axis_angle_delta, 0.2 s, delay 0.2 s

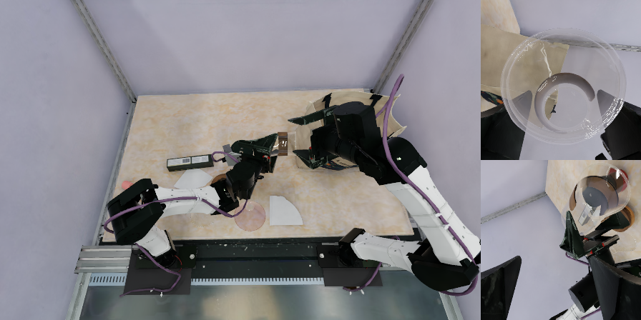R 239 -111 371, 72 40 -57, -55 -18 -82, 87. L 292 -59 252, 94 -35 -3, 7 10 99, 80. Camera -172 16 942, 51 4 -86, 0 -100 -4

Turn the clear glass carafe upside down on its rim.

right position: -3.1 -0.6 2.1; rotation: -0.82 0.57 0.02 6.6; gripper: 8.7
left position: 1.4 -0.3 0.4; rotation: 0.98 -0.21 0.01 14.4; gripper: 3.9
